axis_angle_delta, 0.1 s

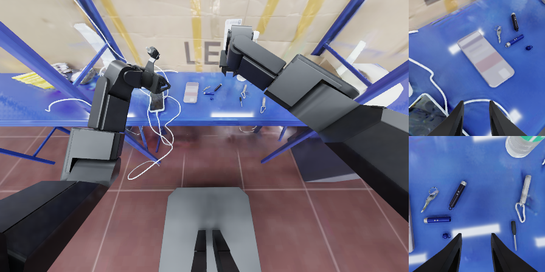R 717 -90 130, 39 -5 -92, -14 -99 -1, 32. L 659 194 118, 58 -46 -67, -62 -78 0, 28. Base. Camera 218 29 446, 49 0 -87, -1 -100 0

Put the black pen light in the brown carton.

right position: 0.0 0.0 0.0; rotation: 0.51 0.03 0.86 0.1; gripper: 3.2
left position: 0.0 0.0 0.0; gripper: 2.8
base: 0.9 0.5 0.0
